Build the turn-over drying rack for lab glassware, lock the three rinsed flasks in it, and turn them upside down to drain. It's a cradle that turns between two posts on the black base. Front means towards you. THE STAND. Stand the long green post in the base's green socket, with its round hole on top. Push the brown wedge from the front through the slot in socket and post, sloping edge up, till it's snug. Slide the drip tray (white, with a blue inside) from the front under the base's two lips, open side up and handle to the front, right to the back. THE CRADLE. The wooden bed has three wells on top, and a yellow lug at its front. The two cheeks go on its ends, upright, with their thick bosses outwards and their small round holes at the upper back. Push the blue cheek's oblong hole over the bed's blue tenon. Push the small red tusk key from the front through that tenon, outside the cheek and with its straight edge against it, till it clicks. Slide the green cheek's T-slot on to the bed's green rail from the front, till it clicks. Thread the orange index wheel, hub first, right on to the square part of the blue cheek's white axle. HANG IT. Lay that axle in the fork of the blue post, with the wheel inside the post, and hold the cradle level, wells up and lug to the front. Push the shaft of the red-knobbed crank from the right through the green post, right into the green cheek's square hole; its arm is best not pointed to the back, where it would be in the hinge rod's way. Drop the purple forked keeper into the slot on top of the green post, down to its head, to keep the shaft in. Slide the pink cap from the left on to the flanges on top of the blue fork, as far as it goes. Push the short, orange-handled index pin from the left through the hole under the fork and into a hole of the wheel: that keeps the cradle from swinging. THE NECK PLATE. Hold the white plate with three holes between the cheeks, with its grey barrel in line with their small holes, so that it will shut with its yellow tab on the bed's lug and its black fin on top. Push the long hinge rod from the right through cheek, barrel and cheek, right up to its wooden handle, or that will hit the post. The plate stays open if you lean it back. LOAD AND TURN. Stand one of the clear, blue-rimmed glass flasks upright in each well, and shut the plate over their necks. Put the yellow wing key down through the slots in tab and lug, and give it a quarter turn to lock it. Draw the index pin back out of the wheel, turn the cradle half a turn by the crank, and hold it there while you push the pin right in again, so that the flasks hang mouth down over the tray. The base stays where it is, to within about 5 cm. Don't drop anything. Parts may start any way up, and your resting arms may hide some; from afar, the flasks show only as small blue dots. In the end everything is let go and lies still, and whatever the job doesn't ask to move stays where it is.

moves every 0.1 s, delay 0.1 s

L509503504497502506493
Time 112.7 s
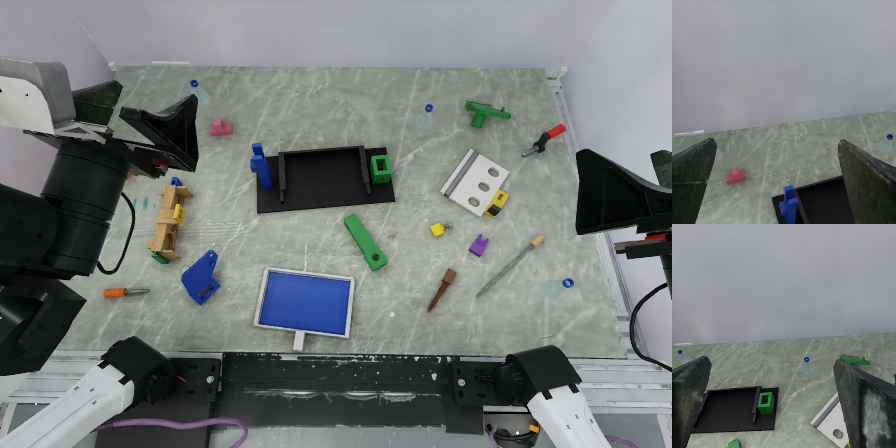C567 R571572302489479597596522516090 L453578325520482596598497479090

L519507509493505512493
L533516516488508522487
L544520519485511530492
L552529516483515537487
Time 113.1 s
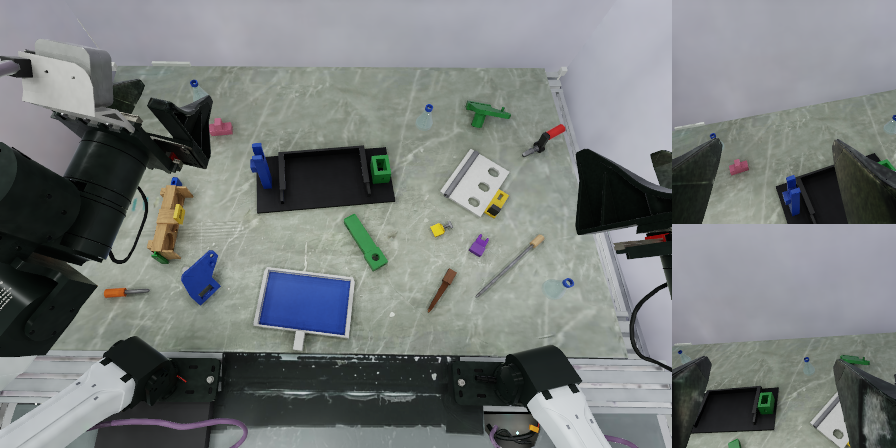C567 R571572302489479597596522516090 L459582329525494597597506476079

L554536513482518542492
L553542508483520545487
L551541502485522545492
L550542497487525545488
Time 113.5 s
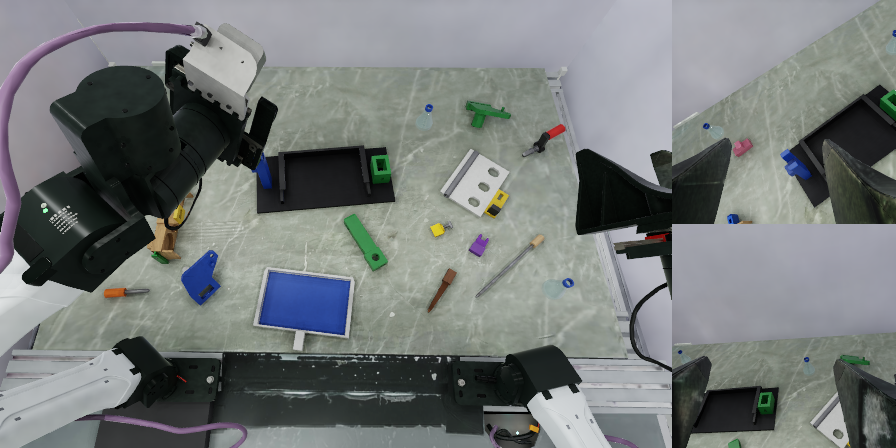C567 R571572302489479597596522516090 L477595335536525590583536456064

L549544493487526545493
L547545488488528545495
L546545485488529544500
L543546480489531543500
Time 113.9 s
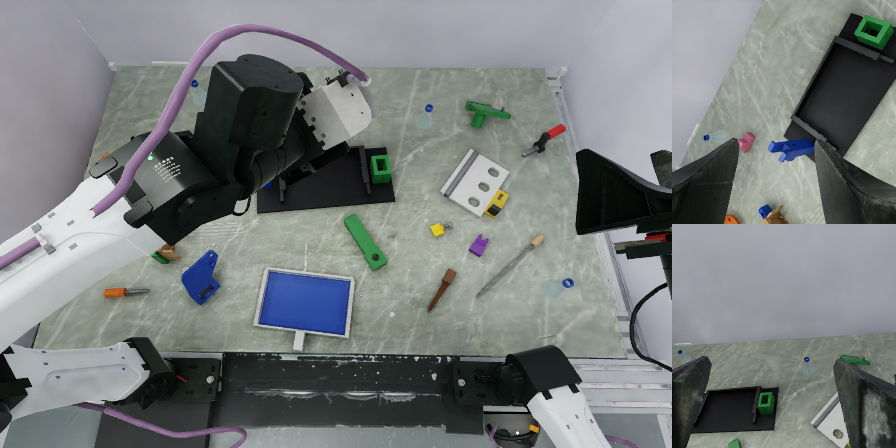C567 R571572302489479597596522516090 L494610334539554574547557433055

L540546478489532542500
L537547474489533541500
L535547471489534541500
L531548467489535540500
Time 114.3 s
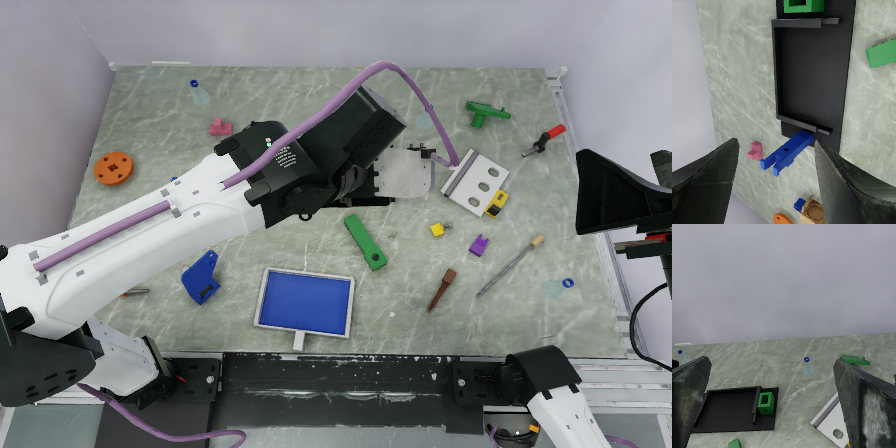C567 R571572302489479597596522516090 L508626329531577556500559419055

L528549465488536540500
L524551462488536539500
L521551461487537539500
L515551460487536537500
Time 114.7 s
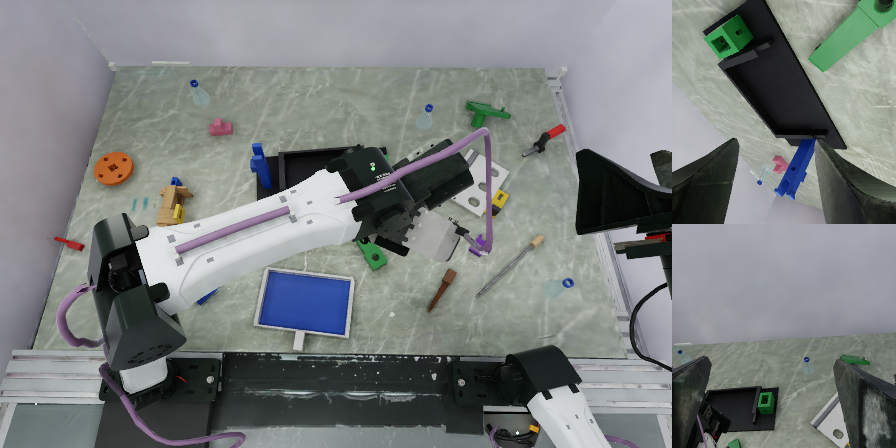C567 R571572302489479597596522516090 L519643320515591539453541422055

L511549460487535536500
L505543465489530531500
L501539469490526527500
L495535479492519519500
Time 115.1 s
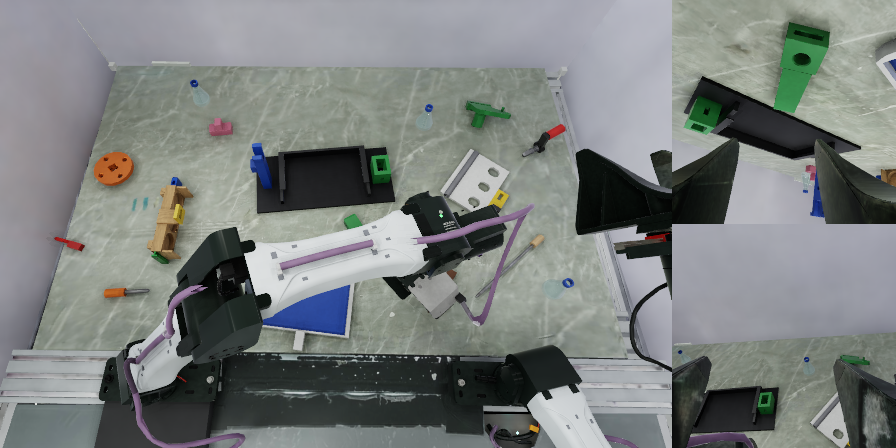C567 R571572302489479597596522516090 L525660309494596528422513439055

L492533487494513513500
L492522496496507507500
L494516502497503504500
L497508503498502502500
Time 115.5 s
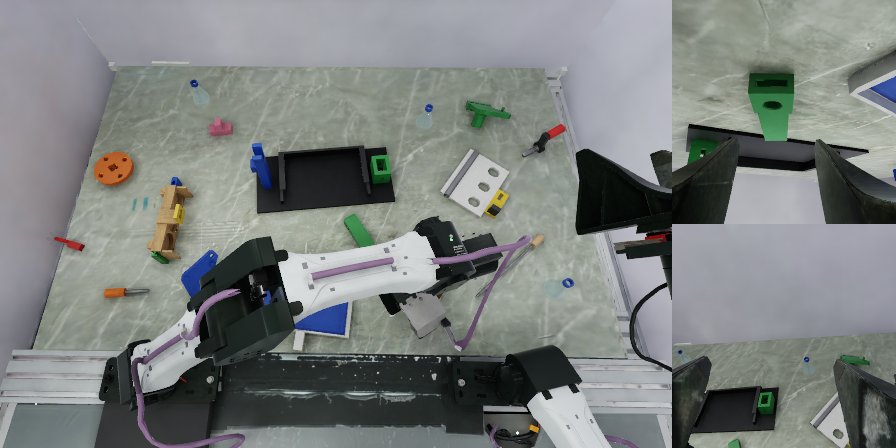C567 R571572302489479597596522516090 L523669306485596525415500448055

L498505501498502502500
L496503500498501502500
L495503500498501503500
L495503499498501503500
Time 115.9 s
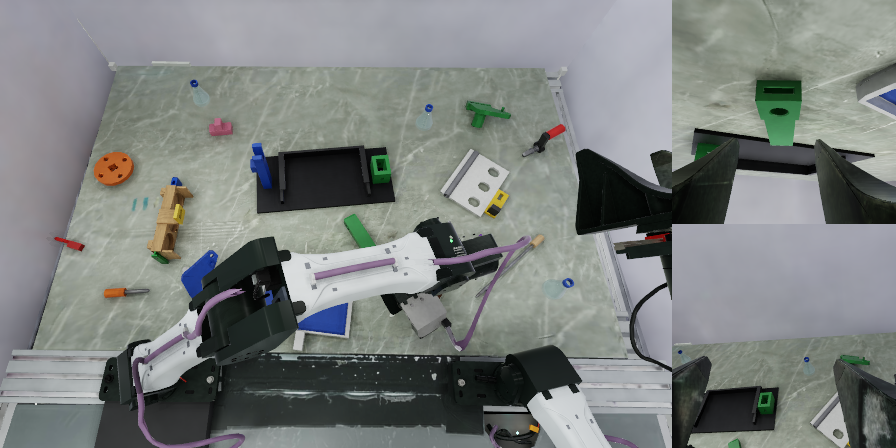C567 R571572302489479597596522516090 L525670306487596525414502449055

L494503499498501503500
L495503499498501503500
L494503499498501503500
L494503499498501503500
L494503499498501503500
L494503499498501503500
L494503499498501503500
L494503499498501503500
L493503499498501503500
L493503499498501503500
L494502499498500503500
L494502499498500503500
L495501499
L496501500
L496501500
L496500500
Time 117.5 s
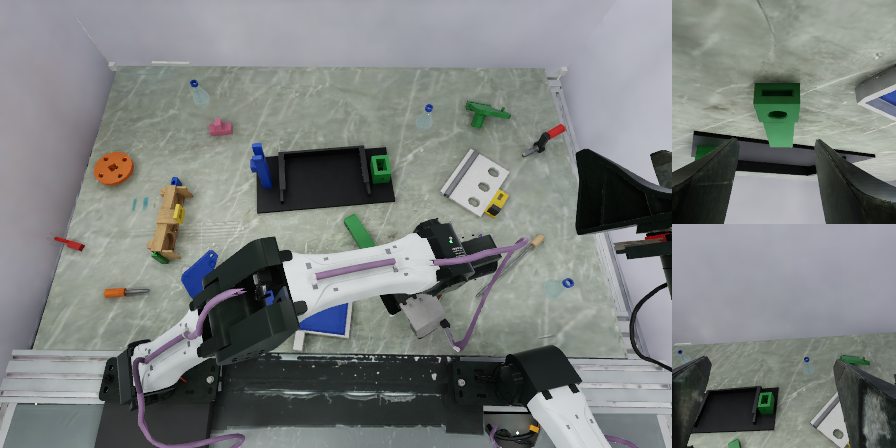C567 R571572302489479597596522516090 L524671306486596525414501449055

L496499500
L496499500
L496499500
L496499500
L496499500
L496499500
L496499500
L497499500
L498498500
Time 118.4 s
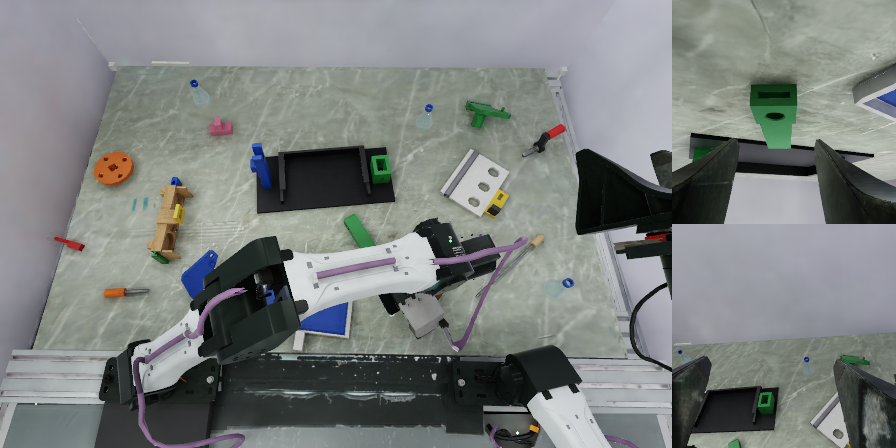C567 R571572302489479597596522516090 L524671306485596524414499449055

hold
hold
hold
hold
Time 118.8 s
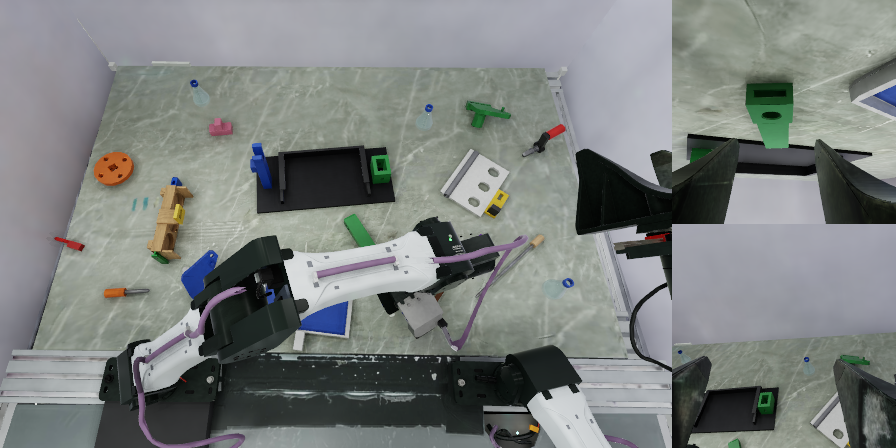C567 R571572302489479597596522516090 L523671306484596524414498449055

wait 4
L500506502
L499511505500500498500
L499511505
L498515506
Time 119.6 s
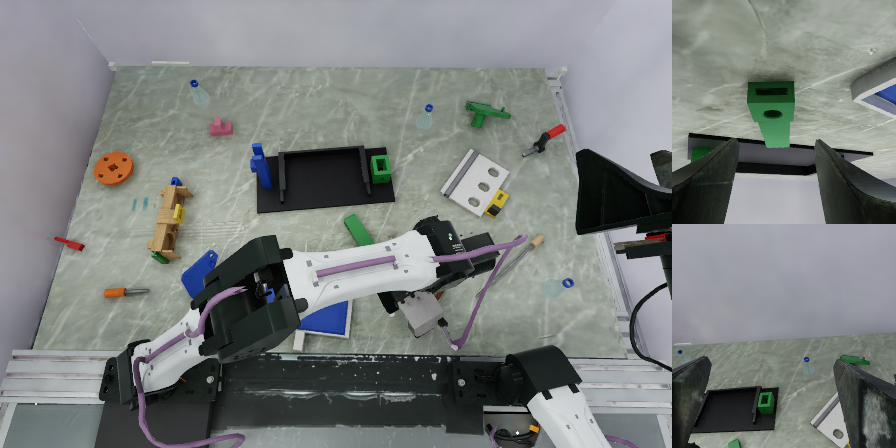C567 R571572302489479597596522516090 L523672307484596523414498449055

L498514505
L499514504
L499513503
L500512503
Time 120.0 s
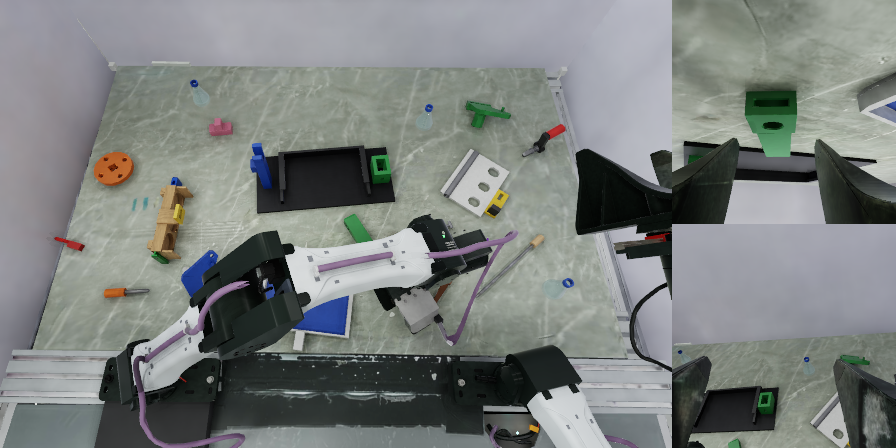C567 R571572302489479597596522516090 L522674308485596523414499449055

L500513503500501498500
L499513502
L498514501
L499512502
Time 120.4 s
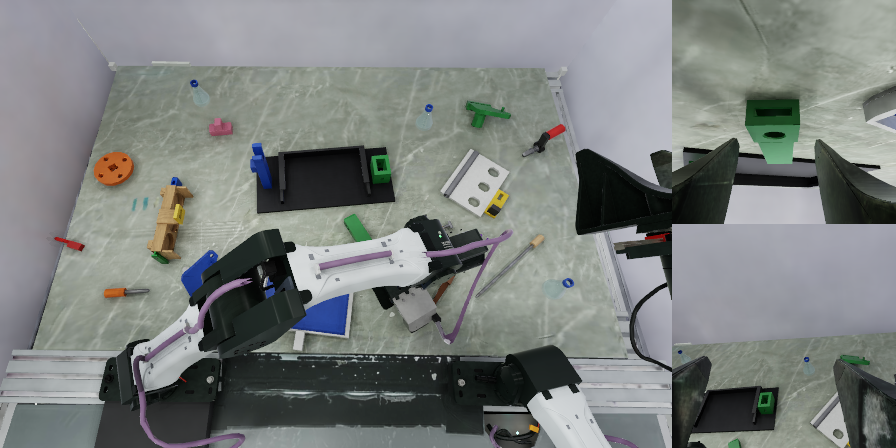C567 R571572302489479597596522516090 L522676309486596523414499450055

L500510501
L499509500
L499508500
L498507499
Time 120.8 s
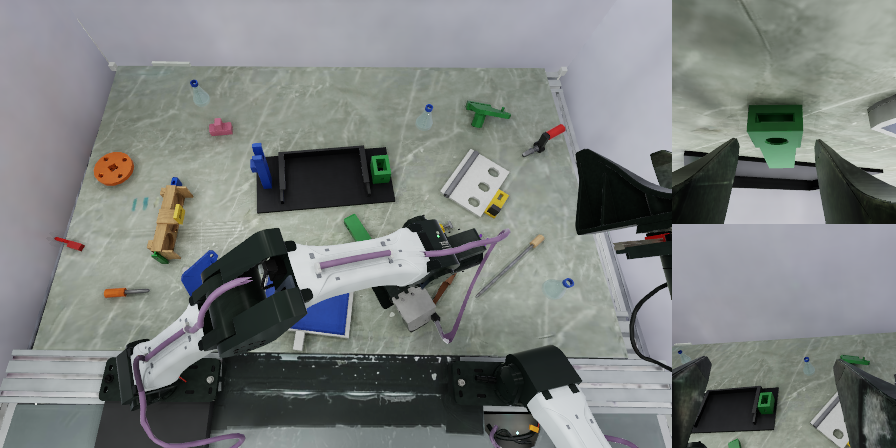C567 R571572302489479597596522516090 L522677309487596523413500450055

L498507499
L498507499
L498507499
L498507499
L498507499
L498506499
L499503500
hold
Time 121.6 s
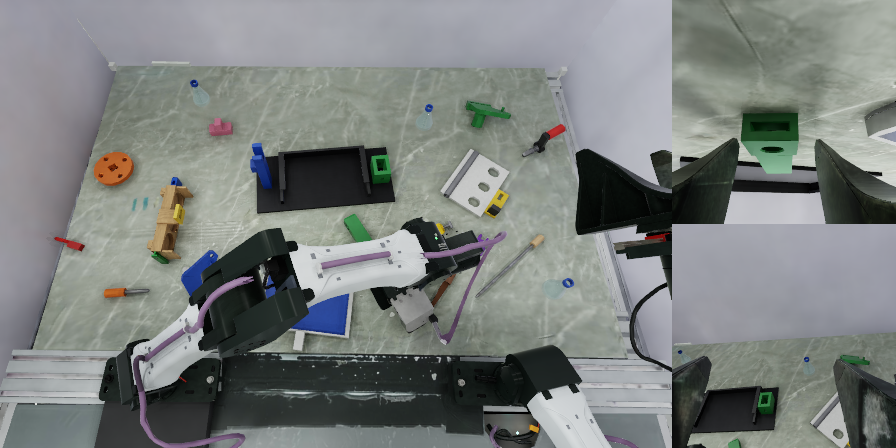C567 R571572302489479597596522516090 L522679309486596523413499450055

hold
hold
hold
L500500500500500500460
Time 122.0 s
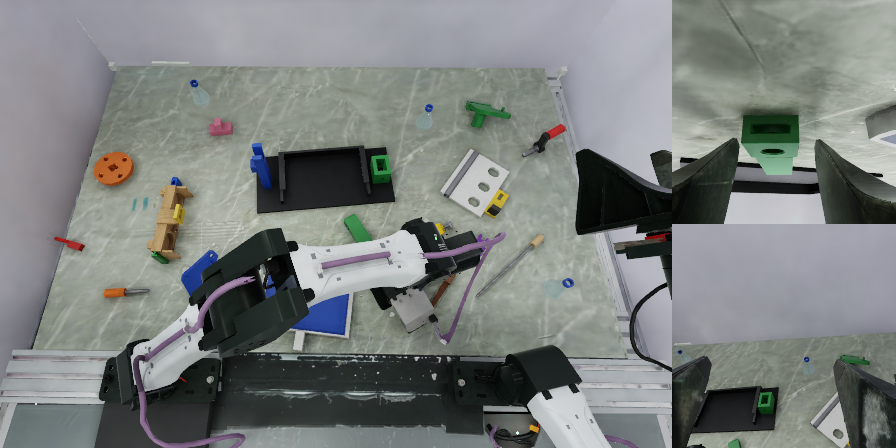C567 R571572302489479597596522516090 L522679309486596523413500450055

L500500500500500500460
L500500500500500500460
L500500500500500500467
L500500500500500500467
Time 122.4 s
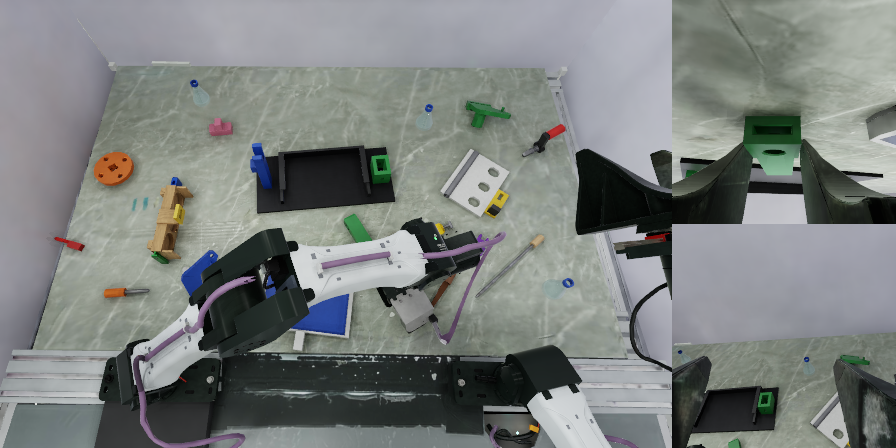C567 R571572302489479597596522516090 L522679309486596523413500450034

L500500500500500500467
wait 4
L501486501
L503472501
L504461501501500498490
L503452502502499497490
L500451504501493489490
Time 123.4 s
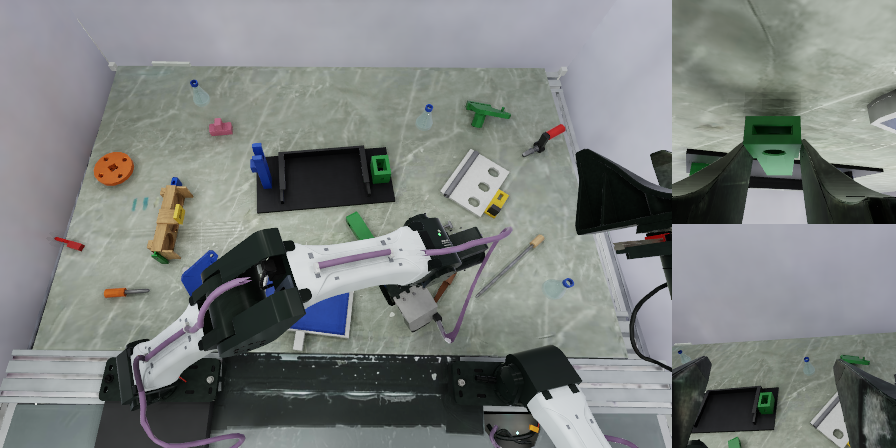C567 R571572302489479597596522516090 L523676309487597522413500450034

L500445507500487480490
L508441516499479468490
L514442522496472461490
L523452528493468457490
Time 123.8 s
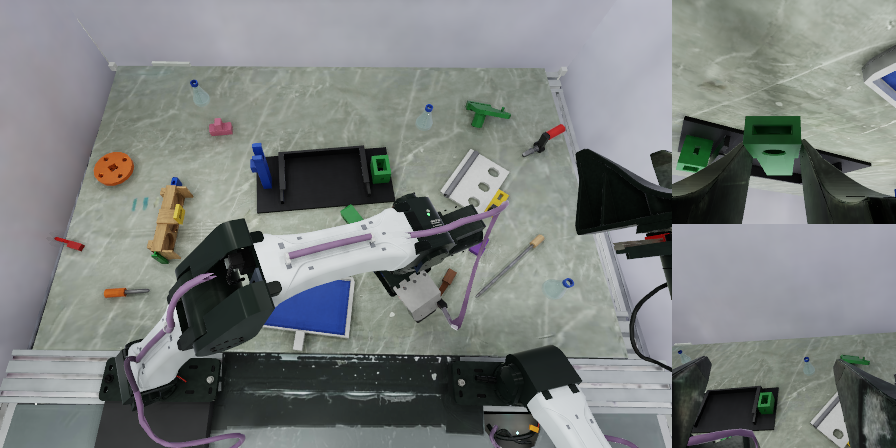C567 R571572302489479597596522516090 L522666312498598519420509441034

L529462529490468455490
L532465531487469454490
L535461533486470452490
L538450539485471449490
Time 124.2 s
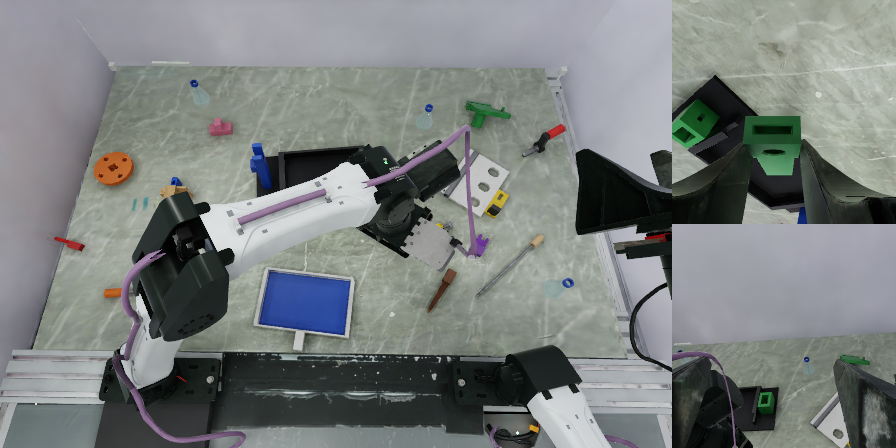C567 R571572302489479597596522516090 L525660322526596513449525418034

L538442544485473447490
L533434548485476446490
L529429551485479444490
L521431551484483446490
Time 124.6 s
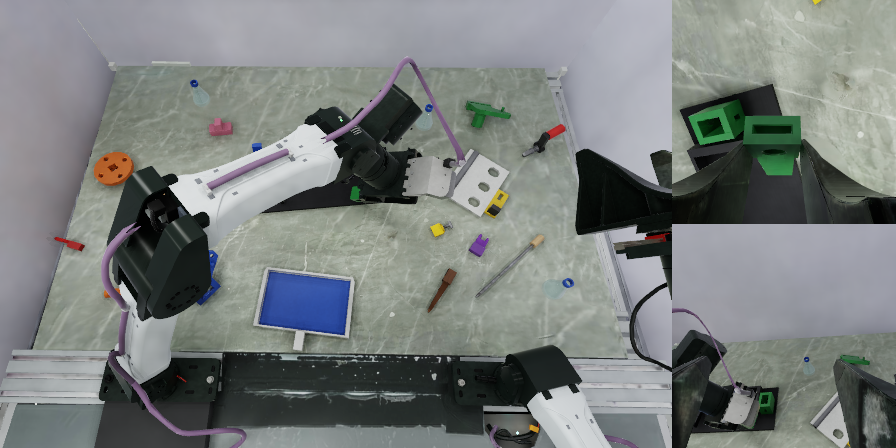C567 R571572302489479597596522516090 L529655336558581511486523404034

L515433551484487447490
L508436544488493451490
L503443537490498456490
L505460522495503466490
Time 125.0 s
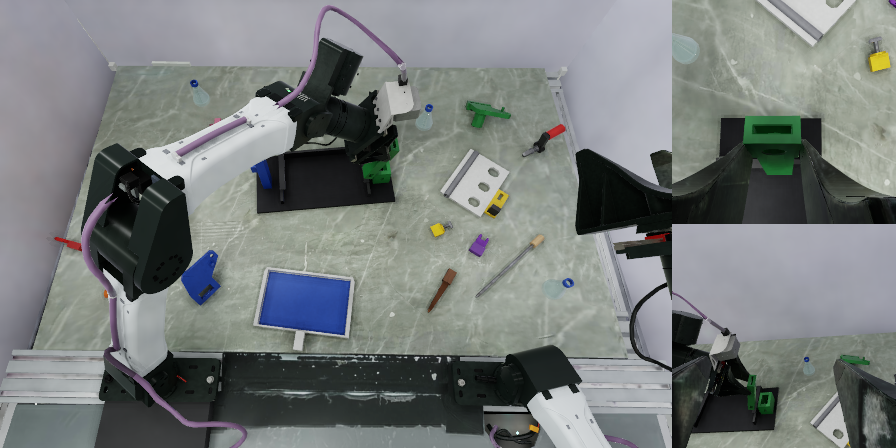C567 R571572302489479597596522516090 L527645353583553514513506401034

L508472512499505474490
L513482503503506481490
L513487499504506486490
L513484499505505489490
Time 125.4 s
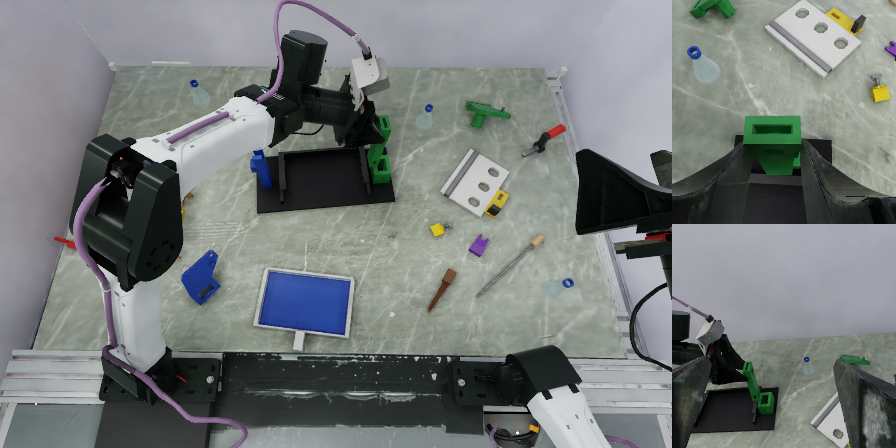C567 R571572302489479597596522516090 L525643359592536513515498401034

L512480500505504491490
L511480499505504493490
L510483498504503494490
L509484498503503495490
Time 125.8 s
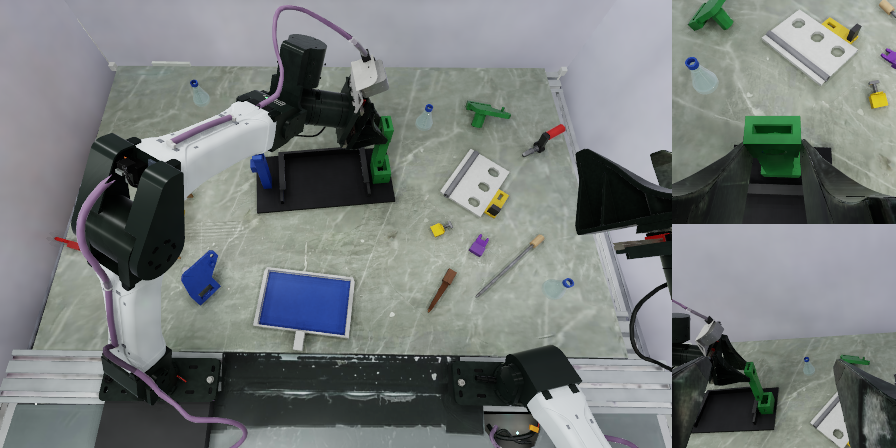C567 R571572302489479597596522516090 L526642359594532512513499401034

L509485498503503495490
L509485498503503495490
L509485498503503495490
L509485498503503495490
L509485498503503495490
L509485498503503495490
L507486499503502495490
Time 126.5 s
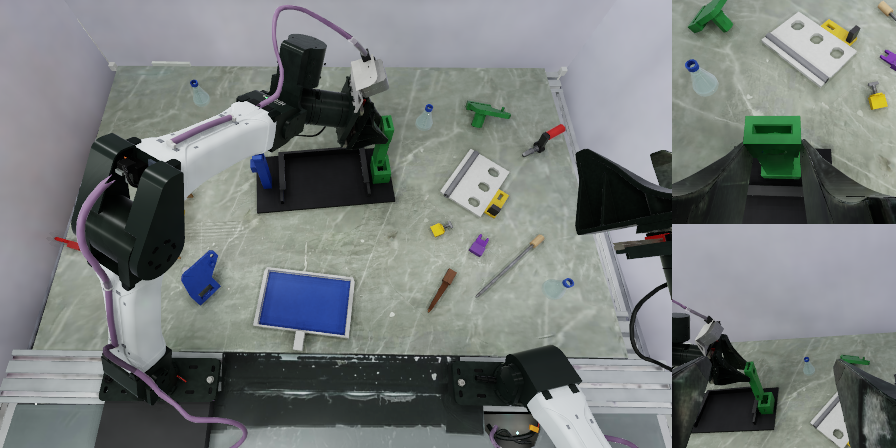C567 R571572302489479597596522516090 L527641359594531512512499401034

L505489500502501496490
L503491500
L502494500
L502496499
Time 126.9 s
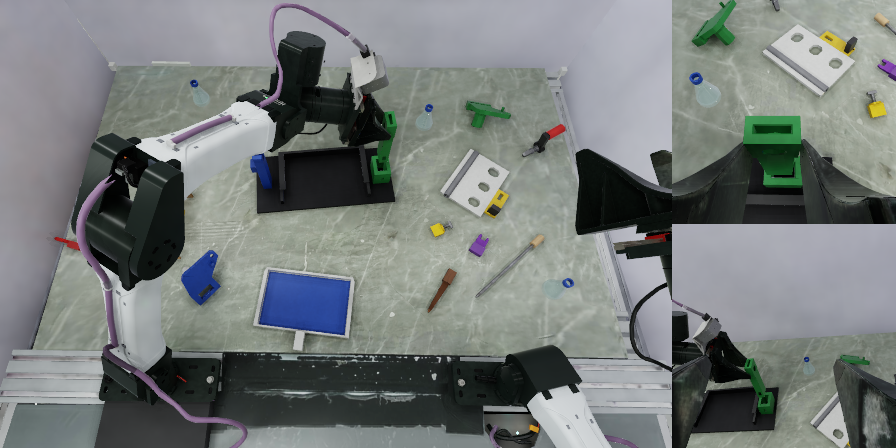C567 R571572302489479597596522516090 L528639359595528511511500401034

L501497499
L501497500
L501497499
L501497499
L501497499
L501497499
L501497499
L501497500
L501497499
L501500499
L501503499
L501506498501501499490
L501510497
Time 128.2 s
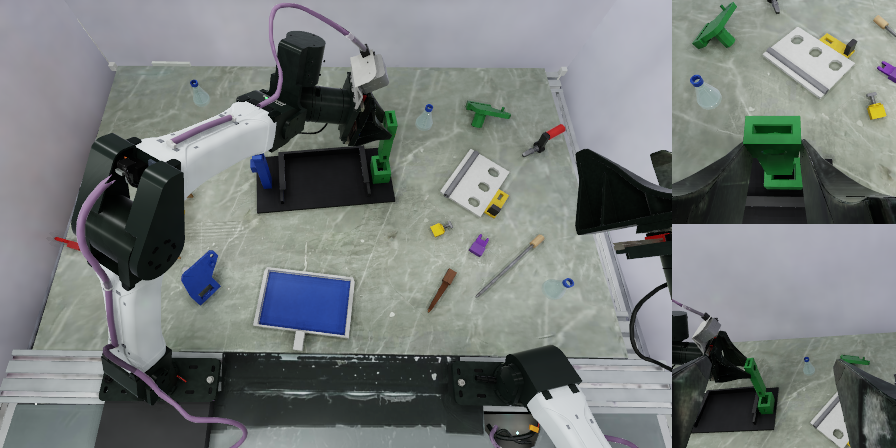C567 R571572302489479597596522516090 L528639359596527511511501401034

L501510497
L501510498
L501510498
L501510498500501499490
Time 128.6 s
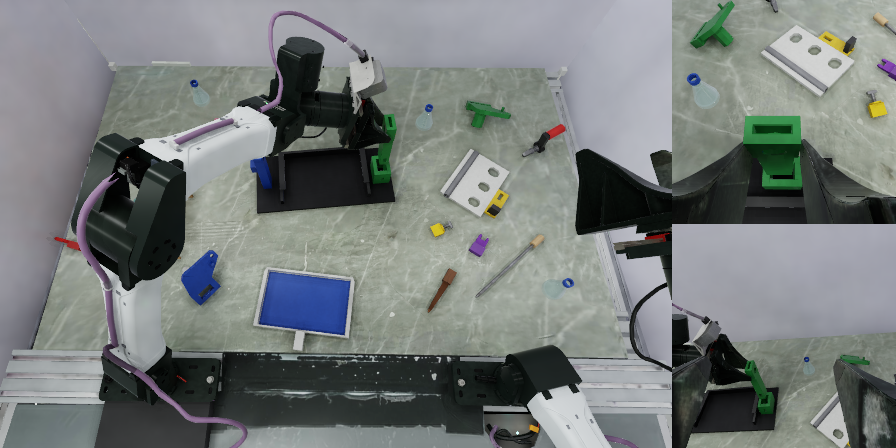C567 R571572302489479597596522516090 L528641358596526511511501401034

L501510499
L501508499
L501506499
L500505499
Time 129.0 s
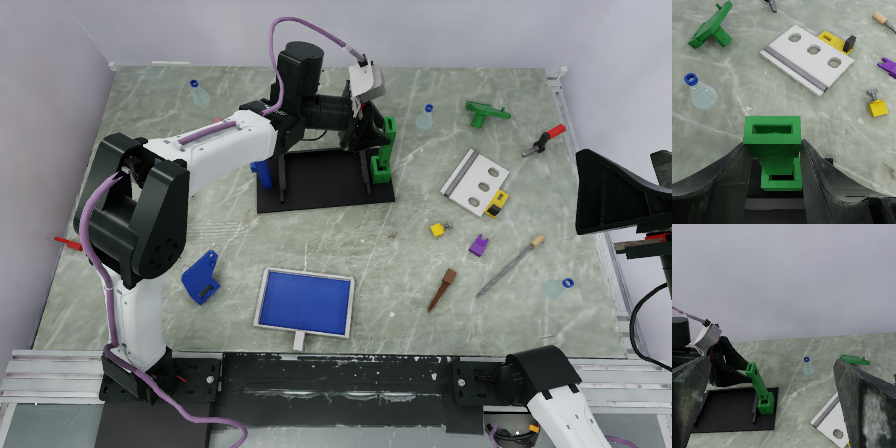C567 R571572302489479597596522516090 L528642358596525510510502401034

L500505499
L500505499
L500505499
L500504500
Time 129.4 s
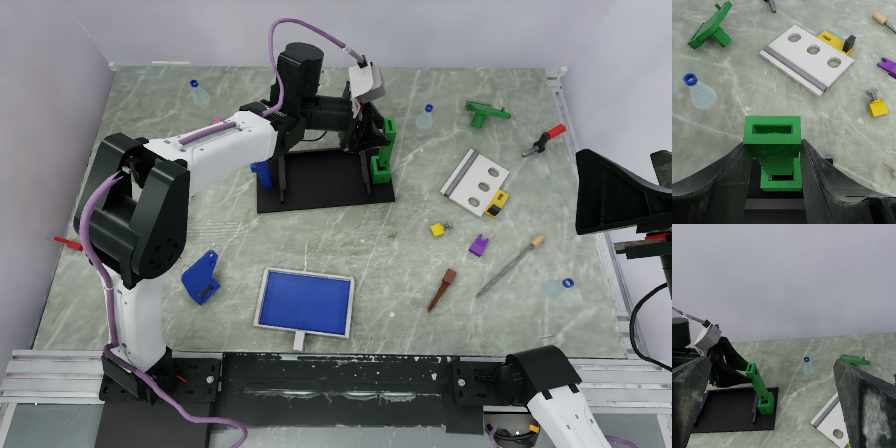C567 R571572302489479597596522516090 L528642358596525510510502401034

L500503500
hold
hold
hold
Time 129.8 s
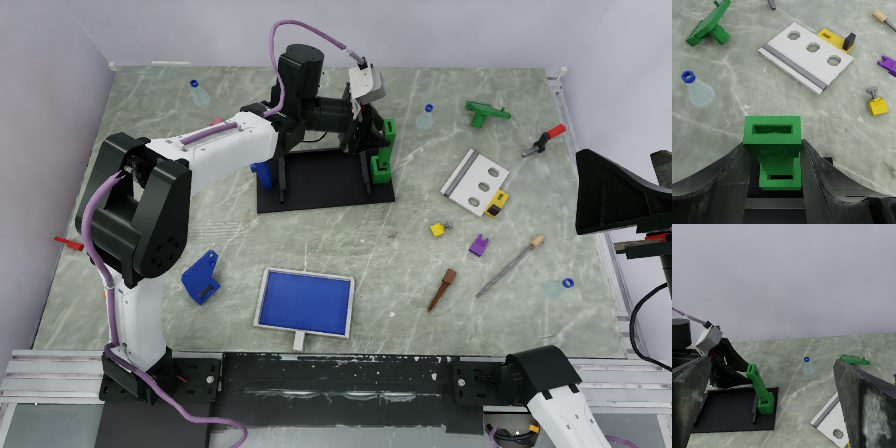C567 R571572302489479597596522516090 L528643358596526510510501400034

hold
L499501501
L498502502
L498502502
L499502502
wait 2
L499499502
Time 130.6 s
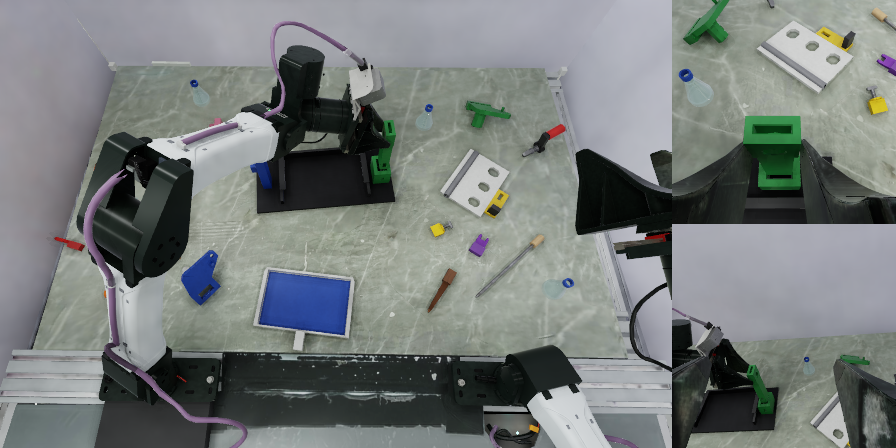C567 R571572302489479597596522516090 L528644358596526509510501400034

L499499502
L499499501
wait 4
L498500501
L497501502
L498502501
L498502501
L498502501
L498501502
L498501502
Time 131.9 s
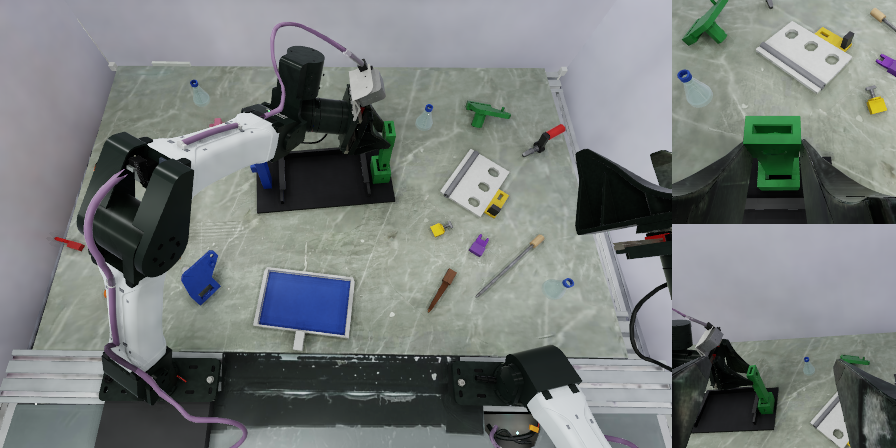C567 R571572302489479597596522516090 L528644358596525509509500400034

L498501502
L498501502
L498501502
L498501502
L498501502
L498500502
L498500502
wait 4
L500501501
L500502501
L500504501
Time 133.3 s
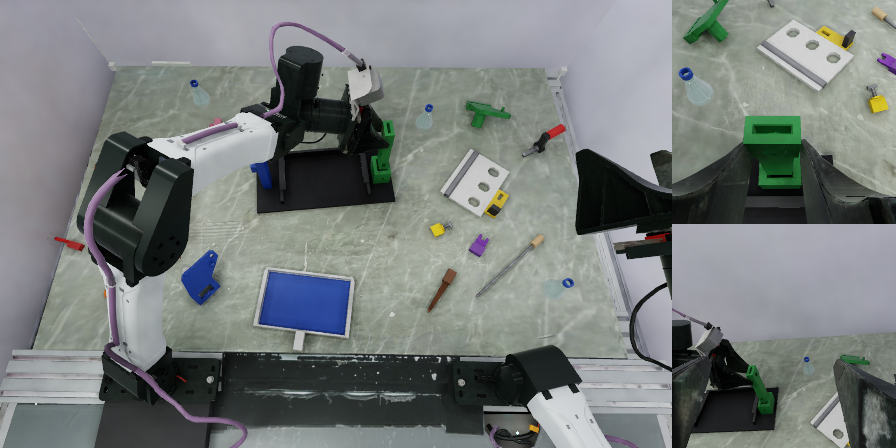C567 R571572302489479597596522516090 L528645358596526509509500400034

L500504501500500500490
L500504502
L500505502
L500503501
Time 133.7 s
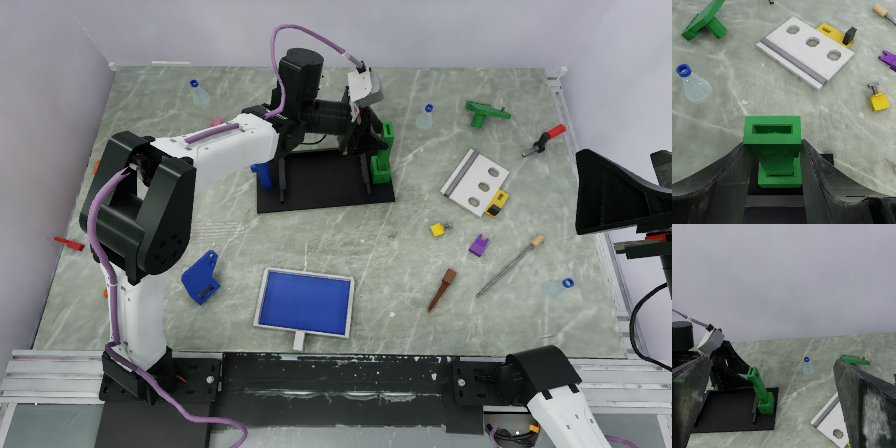C567 R571572302489479597596522516090 L528646358596526509509500400034

L501502501
L501501501
hold
hold
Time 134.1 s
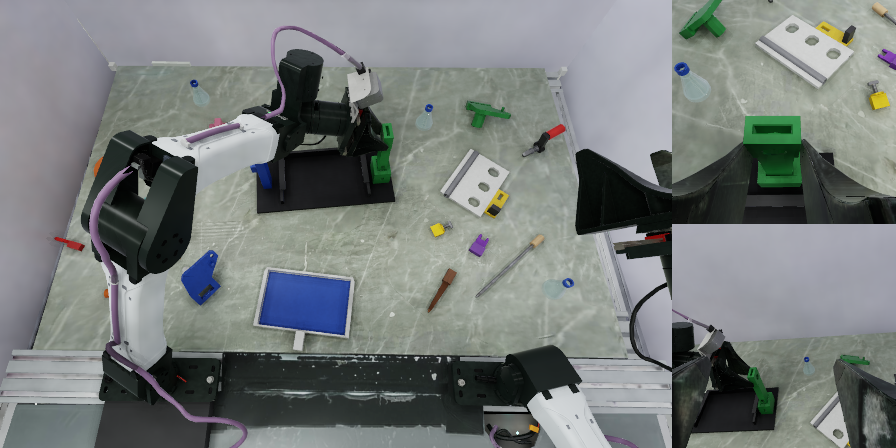C567 R571572302489479597596522516090 L528647358596526509509499400034

L501503501500499500490
L501506502
L501506502
L501508502
L501508502
L501506502
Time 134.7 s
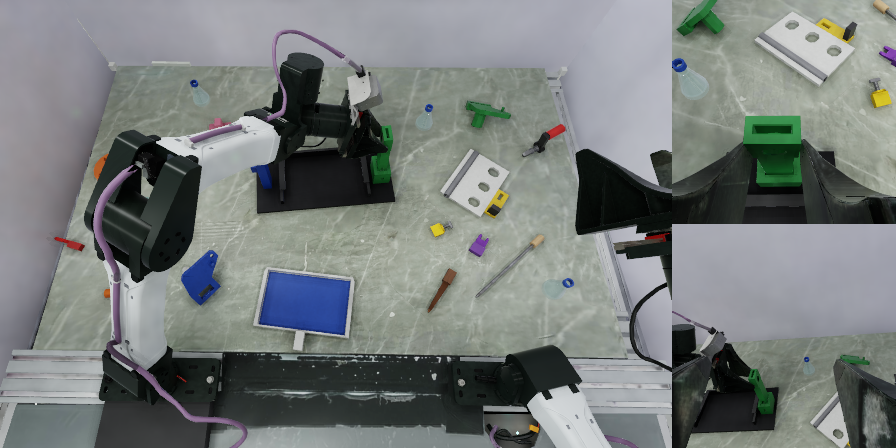C567 R571572302489479597596522516090 L528649358596526508509499400034

L501507502
L501508502
L500507502
L501508502500499501490
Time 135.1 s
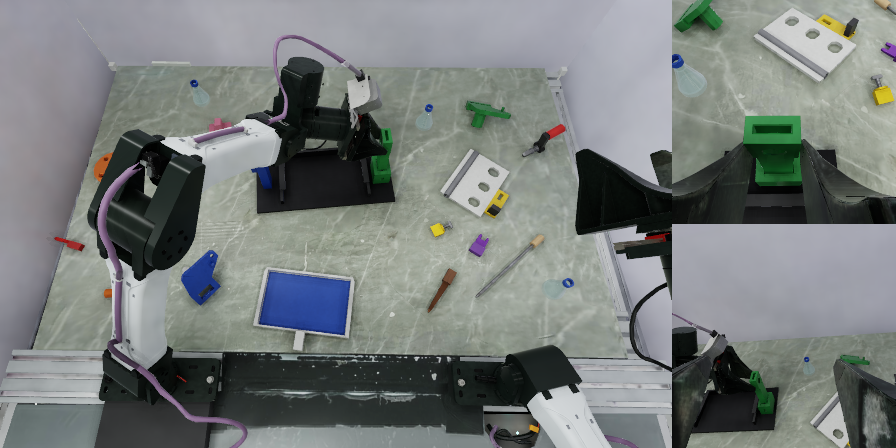C567 R571572302489479597596522516090 L528651358596526508509499400034

L501511502
L501512503
L501515503
L501517503
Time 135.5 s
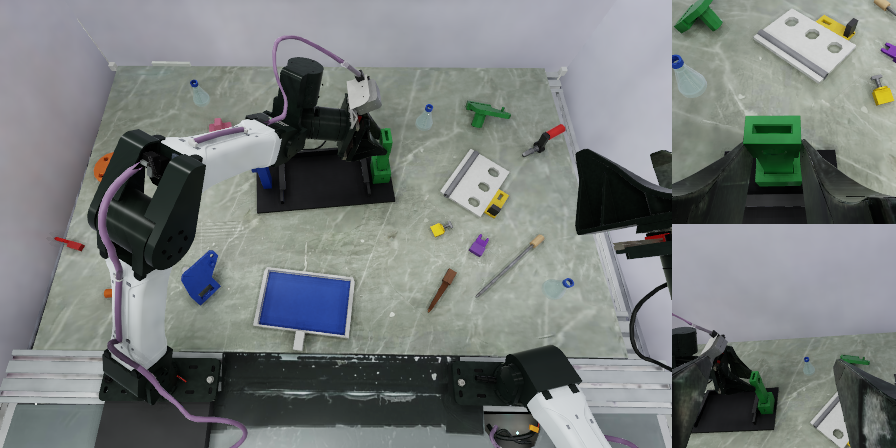C567 R571572302489479597596522516090 L528651358596525508508499400034

L501518503
L500500500500500500490
hold
hold
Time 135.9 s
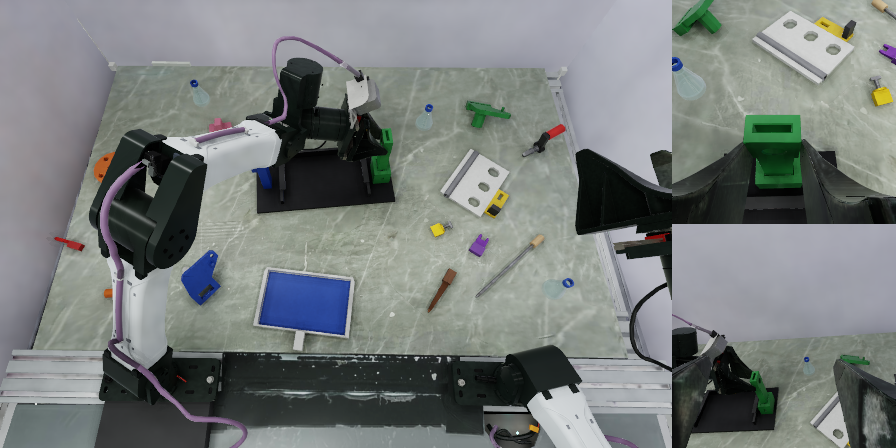C567 R571572302489479597596522516090 L528651358597524507508499400034

hold
L500502500
L500503499
L499504499
L499505498
L499505498
L499505498
L499505498
L499505498
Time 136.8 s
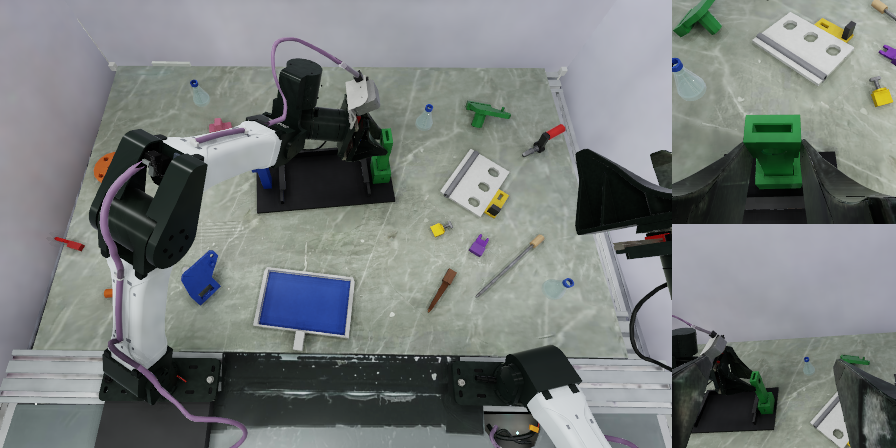C567 R571572302489479597596522516090 L528651358597524507508499400034

L499505499
L499505499
L499505498
L499505499
L499505499
L499504498
L498504498
L498504497
L498504497
L498504497
L498504497
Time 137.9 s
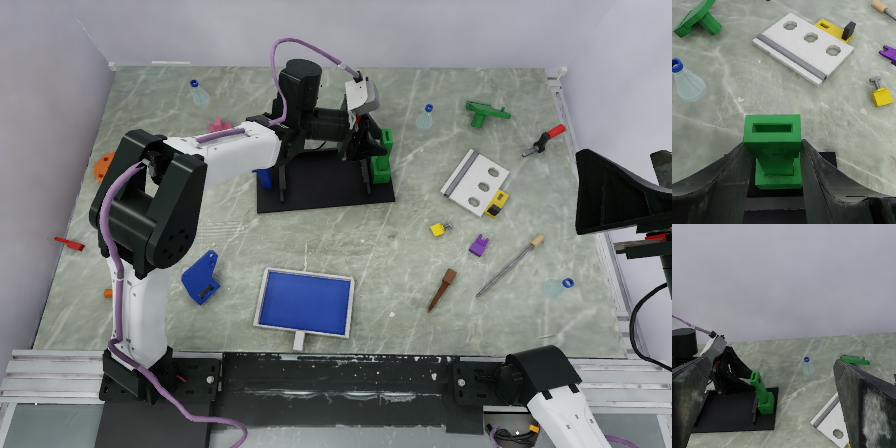C567 R571572302489479597596522516090 L528651358597523507508499400034

L498504497
L498504497
L498504497
L498504497
L498504497
L498504497
L498504497
L498503497
L497503496
L497503496
L497503496
L497503496
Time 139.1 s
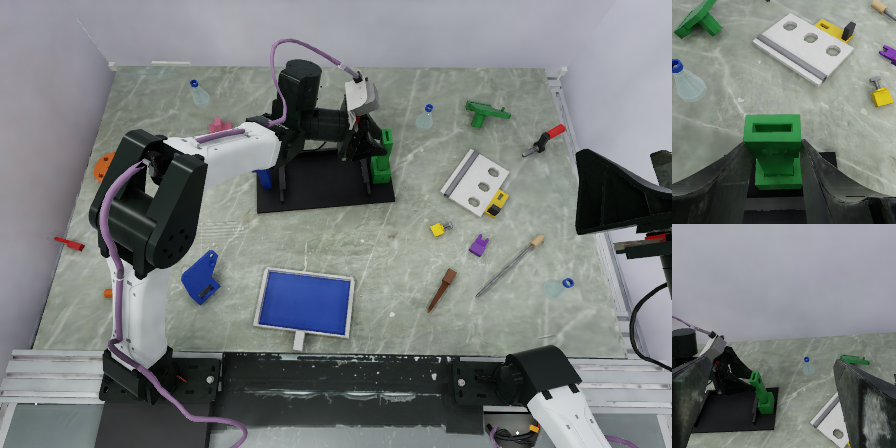C567 R571572302489479597596522516090 L528651358597523507508500400034

L497503496
L497503496
L497503496
L497503497
L497503497
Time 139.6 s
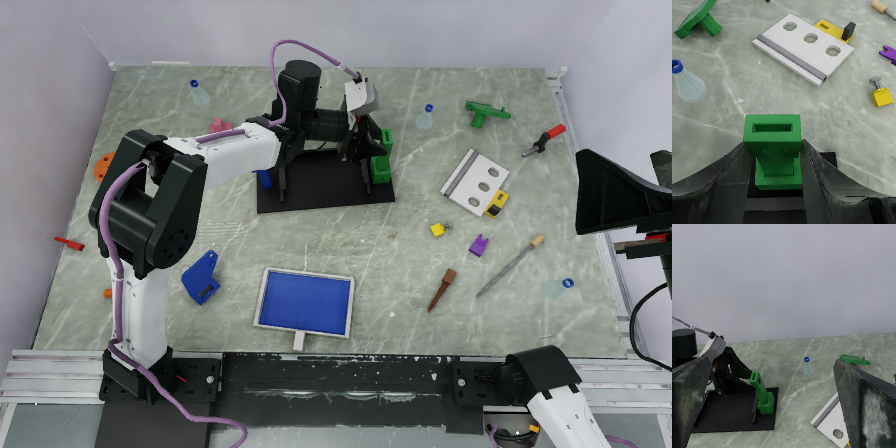C567 R571572302489479597596522516090 L528651358597523507508500400034

L497503497
L497503497
L498504497
L498504497
L499504497
L499505497
